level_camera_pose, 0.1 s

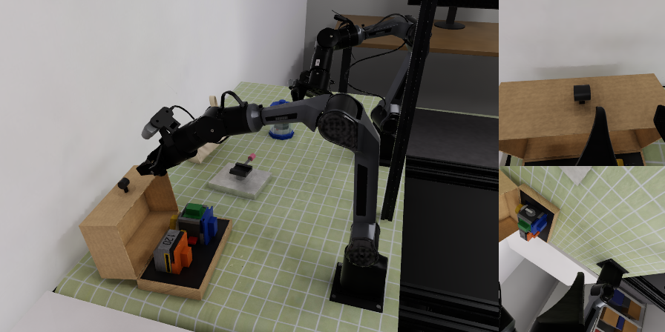R 167 518 1119, -25 73 -64, 88 44 16, 82. L -232 519 871, -80 54 28, 30 -5 95, 46. Camera 745, 0 52 86, 100 0 0
R542630530475573436588544516082 L442630468420554528530495595046

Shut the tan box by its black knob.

L440633463425562522526498596045
